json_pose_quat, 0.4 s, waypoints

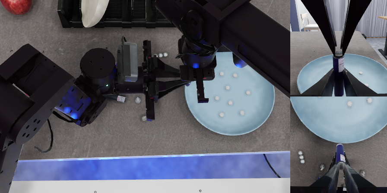R 277 -84 128, -1 0 -100, -100 -3 1, 7. L 277 -79 89, 3 -100 -1, -100 -3 0, 12. Camera 2 23 845, 30 -2 -95, -1 -100 2
{"right": {"position": [0.277, -0.084, 0.128], "rotation": [0.005, 0.716, -0.698, -0.004], "gripper": 0.007}, "left": {"position": [0.277, -0.079, 0.089], "rotation": [0.491, 0.510, -0.493, 0.506], "gripper": 0.012}}

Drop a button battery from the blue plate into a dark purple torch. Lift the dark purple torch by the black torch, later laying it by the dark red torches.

{"right": {"rotation": [0.004, 0.716, -0.698, -0.004], "gripper": 0.018}, "left": {"gripper": 0.000}}
